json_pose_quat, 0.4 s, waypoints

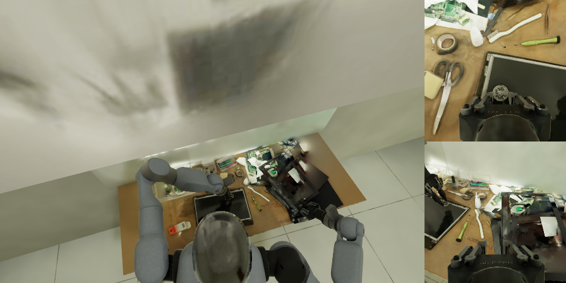R 325 -438 176, 63 45 -64, 58 -81 0, 30. L 434 -90 43, 13 -36 -93, -94 -35 0, 29. Camera -92 13 1389, 57 0 -82, -3 -100 -2
{"right": {"position": [0.325, -0.438, 0.176], "rotation": [0.129, -0.861, -0.277, -0.406], "gripper": 0.030}, "left": {"position": [0.434, -0.090, 0.043], "rotation": [0.110, 0.806, -0.559, 0.159], "gripper": 0.029}}

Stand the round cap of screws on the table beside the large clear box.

{"right": {"position": [0.348, -0.411, 0.127], "rotation": [0.168, -0.816, -0.471, -0.289], "gripper": 0.027}, "left": {"position": [0.403, 0.032, 0.042], "rotation": [0.114, 0.806, -0.560, 0.155], "gripper": 0.023}}
